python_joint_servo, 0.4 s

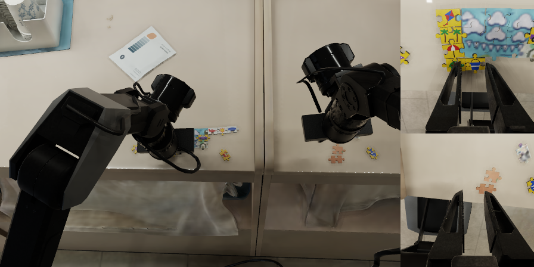R joints 26 138 -97 42 -3 16, 404 -148 72, 20 3 -98, 14 -99 0, 18. L joints -27 142 -84 23 3 -29, 393 147 15, 20 0 -98, 5 -100 1, 22. Camera 18 -7 862, 44 11 -89, 7 -99 -8
right.servo_j([0.449, 2.409, -1.691, 0.725, -0.053, 0.285])
right.gripper.move(0.018)
left.servo_j([-0.464, 2.485, -1.463, 0.393, 0.051, -0.513])
left.gripper.move(0.022)

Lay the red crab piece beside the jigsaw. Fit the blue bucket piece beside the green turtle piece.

left.servo_j([-0.455, 2.493, -1.492, 0.421, 0.049, -0.505])
left.gripper.move(0.007)
